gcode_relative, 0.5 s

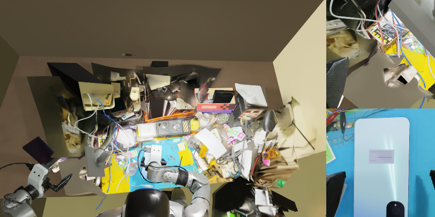R 246 13 52, 48 8 -87, -7 -99 -13, 81. L 161 346 257, 70 -41 -59, -49 -87 3, 82. Camera 63 -18 1055, 41 -1 -91, 2 -100 2

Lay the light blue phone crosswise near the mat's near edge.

T1 G91 G1 X-0.4 Y-0.6 Z-6.8 A-0.3 B-0.2 C0.0 S81.9
